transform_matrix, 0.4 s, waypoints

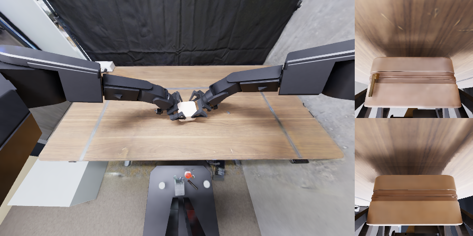R 529 -50 66, -6 66 -75, -100 -9 0, 96. L 524 -2 63, 7 -65 -75, 99 11 0, 96. Base. Camera 220 26 507, 50 0 -87, 0 -100 0
right matrix: 0.069 -0.996 -0.061 0.529 -0.742 -0.092 0.664 -0.050 -0.667 -0.001 -0.745 0.066; gripper: 0.096
left matrix: -0.084 0.994 0.069 0.524 0.750 0.109 -0.652 -0.002 -0.656 -0.002 -0.755 0.063; gripper: 0.096
base: 0.000 0.000 0.000

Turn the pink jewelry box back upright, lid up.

right matrix: 0.068 -0.996 -0.059 0.528 -0.742 -0.090 0.664 -0.053 -0.667 -0.001 -0.746 0.069; gripper: 0.090
left matrix: -0.079 0.994 0.072 0.524 0.743 0.107 -0.661 0.001 -0.665 0.001 -0.747 0.069; gripper: 0.090
